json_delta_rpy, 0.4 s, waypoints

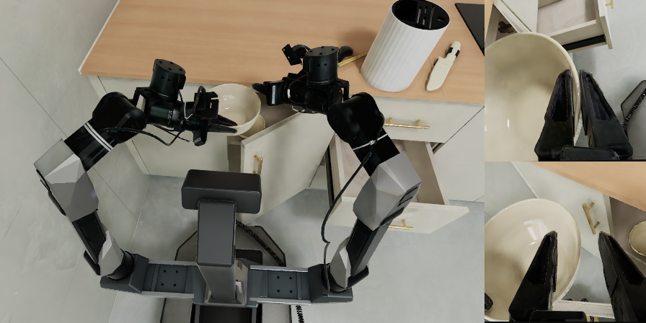R 347 -71 319, 60 70 -38, 62 -71 -33, 36. L 241 -4 285, 15 -88 -46, -93 3 -37, 8. Camera -172 -39 797, 53 1 -85, 5 -100 2

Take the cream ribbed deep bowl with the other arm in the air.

{"right": {"position": {"x": 9.6, "y": 25.6, "z": -38.6}, "rotation": {"roll": -0.5, "pitch": 0.1, "yaw": 0.6}, "grip": 0.35}, "left": {"position": {"x": -0.5, "y": -0.4, "z": 0.2}, "rotation": {"roll": 0.0, "pitch": 0.0, "yaw": -0.1}, "grip": 0.00}}
